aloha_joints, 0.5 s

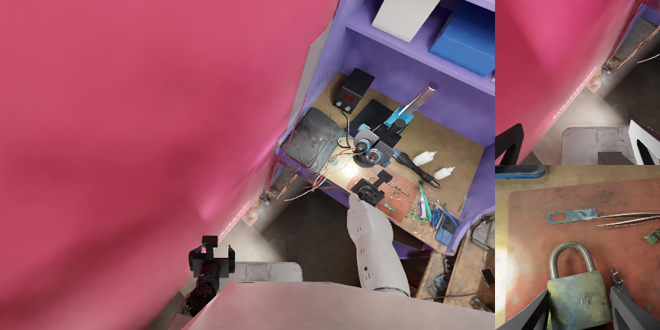R joints 6 -4 -9 65 -29 -8 -30, 465 -442 35, 49 -53 -69, -72 -69 2, 50. L joints -49 9 -12 -113 9 22 -16, 214 162 161, 65 0 -76, 0 -100 0, 89. Torso joints -30. Base. Camera 162 60 992, 38 0 -92, 1 -100 0
[-0.863, 0.155, -0.214, -1.979, 0.158, 0.376, -0.272, 0.99, 0.107, -0.073, -0.163, 1.142, -0.499, -0.140, -0.526, 0.55, -0.030, 0.000, 0.000, 0.000]

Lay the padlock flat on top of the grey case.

[-0.863, 0.155, -0.214, -1.979, 0.158, 0.376, -0.272, 0.99, 0.129, -0.060, -0.159, 1.190, -0.494, -0.145, -0.541, 0.44, -0.030, 0.000, 0.000, 0.000]
